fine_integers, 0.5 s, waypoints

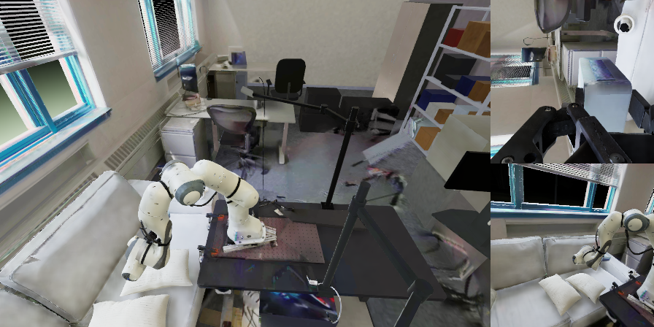R 442 45 440, 0 -98 -19, 1 19 -98, 45. Camera -103 888 1506, 6 -81 -59, -100 -7 0
44194,4539,43983,118,24114,-19975,4491

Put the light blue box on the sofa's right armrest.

49338,-16118,38212,-1768,24351,-18444,418
